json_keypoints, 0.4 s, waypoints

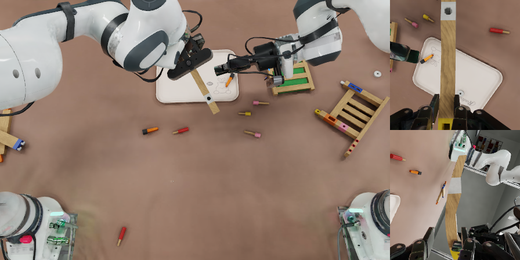R 407 -50 233, -20 97 -15, -42 6 91, 40. L 433 44 254, 22 -16 -96, -42 88 -24, 21. Camera -82 7 1034, 35 2 -94, -1 -100 -2
{"right": {"points": [430.9, -165.8, 251.2, 419.7, -51.2, 205.8, 394.5, -47.9, 260.5]}, "left": {"points": [405.8, 62.9, 369.8, 423.9, 62.2, 249.4, 441.1, 26.1, 259.2]}}

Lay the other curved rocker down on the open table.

{"right": {"points": [438.0, -299.1, 217.7, 407.1, -190.7, 166.5, 367.1, -197.8, 211.3]}, "left": {"points": [405.8, 62.8, 369.8, 428.3, 53.0, 251.9, 436.8, 35.1, 256.8]}}
